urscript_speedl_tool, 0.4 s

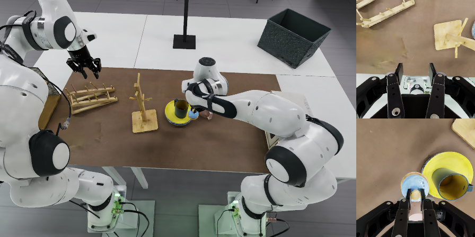R 101 853 615, -6 100 0, -70 -4 71, 19. L -398 639 651, 0 100 0, 100 0 0, 50. Camera 1040, 1 84 55, 100 -2 0

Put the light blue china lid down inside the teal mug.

speedl(in_tool([-0.013, 0.086, 0.005, 0.00, 0.00, 0.00]), a=5) # right
rq_move(254) # right
speedl(in_tool([0.000, 0.000, 0.000, 0.00, 0.00, 0.00]), a=5) # left
rq_move(110) # left
